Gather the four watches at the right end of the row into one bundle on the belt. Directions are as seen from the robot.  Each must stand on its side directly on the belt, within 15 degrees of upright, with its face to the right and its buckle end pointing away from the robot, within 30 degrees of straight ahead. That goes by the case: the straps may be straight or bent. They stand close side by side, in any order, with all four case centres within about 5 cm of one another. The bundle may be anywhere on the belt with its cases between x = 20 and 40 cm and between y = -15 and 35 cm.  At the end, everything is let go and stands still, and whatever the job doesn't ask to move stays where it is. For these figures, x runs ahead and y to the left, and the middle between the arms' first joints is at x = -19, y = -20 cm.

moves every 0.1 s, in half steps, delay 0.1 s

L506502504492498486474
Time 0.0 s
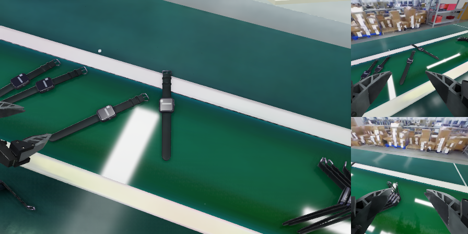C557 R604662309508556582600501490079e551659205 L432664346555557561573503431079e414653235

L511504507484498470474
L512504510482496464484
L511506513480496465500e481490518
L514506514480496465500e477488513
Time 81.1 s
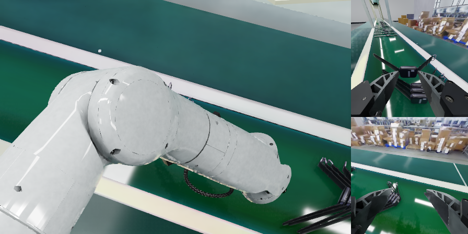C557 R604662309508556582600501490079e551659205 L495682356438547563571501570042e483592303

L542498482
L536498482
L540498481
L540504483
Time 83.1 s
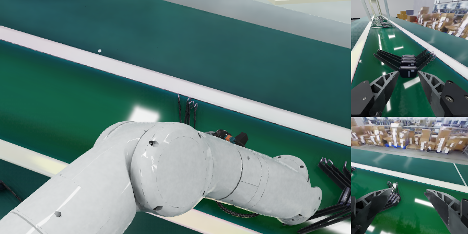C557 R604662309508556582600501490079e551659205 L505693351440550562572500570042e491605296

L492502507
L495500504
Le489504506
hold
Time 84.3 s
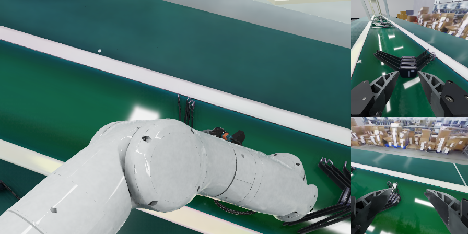C557 R604662309508556582600501490079e551659205 L504694352440550562572500570042e489606297

L500500500498500501514
L500502500498500501512
L500500500499500498509
hold
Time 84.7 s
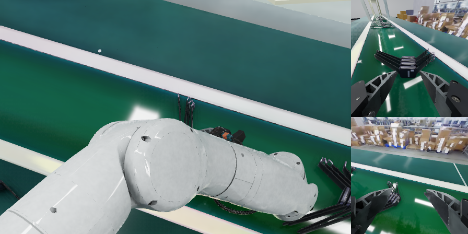C557 R604662309508556582600501490079e551659205 L504694352440551562572501570052e489606297

hold
hold
L505492496497500497500
L509482490493500494500
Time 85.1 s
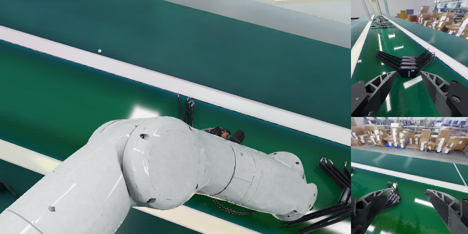C557 R604662309508556582600501490079e551659205 L504693352440551561572501570052e488605298

L509474495490500491500
L505472496489500487500
L502460499481500479500
L502448499476500475500
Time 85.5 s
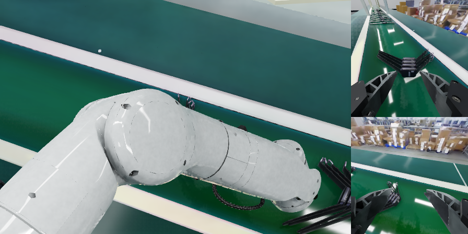C557 R604662309508556582600501490079e551659205 L505689350444560557571501570052e483597303

L504438505472500472500
L506440500472500472500
L504462500485500482500
L504484500497500493500e475500507
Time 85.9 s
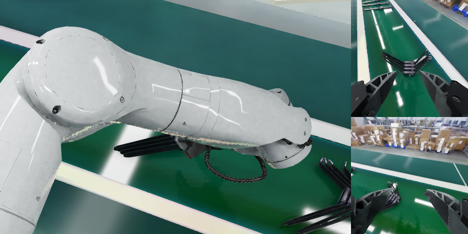C557 R604662309508556582600501490079e551659205 L505678351457579543571500571052e468587310

L502500495e491510504
L500504494
hold
hold
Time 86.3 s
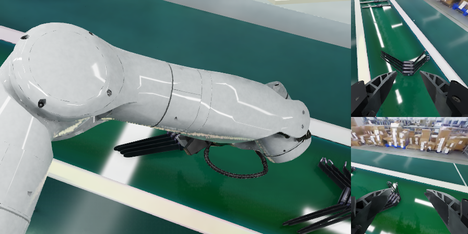C557 R604662309508556582600501490079e551659205 L506678351457579544571500570052e466587311

hold
hold
hold
hold
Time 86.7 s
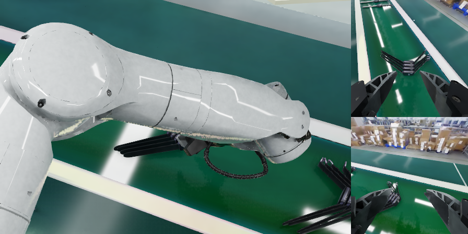C557 R604662309508556582600501490079e551659205 L506678351457579544571500570052e466587311

hold
hold
hold
hold
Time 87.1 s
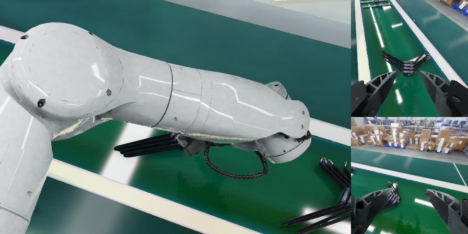C557 R604662309508556582600501490079e551659205 L506678351457579544571500570052e466587311

hold
hold
hold
hold
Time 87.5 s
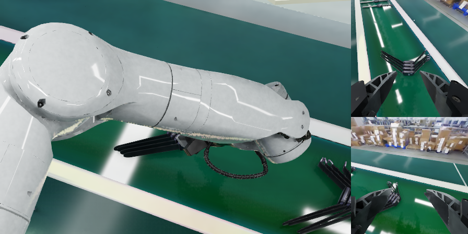C557 R604662309508556582600501490079e551659205 L506678351457579544571500570052e466587311

done
